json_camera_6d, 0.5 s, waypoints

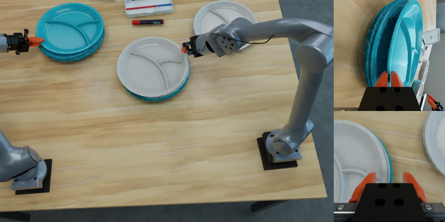R 80 -224 1069, -29 -11 95, 92 -29 25, 42. L -482 -267 1150, 67 -21 71, 45 -65 -61, 5. Camera 999, -2 -41 -91
{"right": {"position": [0.080, -0.224, 1.069], "rotation": [-0.248, -0.951, -0.183, 0.923, -0.290, 0.253], "gripper": 0.042}, "left": {"position": [-0.482, -0.267, 1.150], "rotation": [-0.592, -0.730, 0.342, 0.448, -0.650, -0.614], "gripper": 0.005}}

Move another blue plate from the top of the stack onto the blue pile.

{"right": {"position": [0.112, -0.197, 1.049], "rotation": [-0.036, -0.999, 0.017, 0.868, -0.023, 0.496], "gripper": 0.038}, "left": {"position": [-0.494, -0.265, 1.134], "rotation": [-0.587, -0.738, 0.333, 0.583, -0.671, -0.459], "gripper": 0.017}}
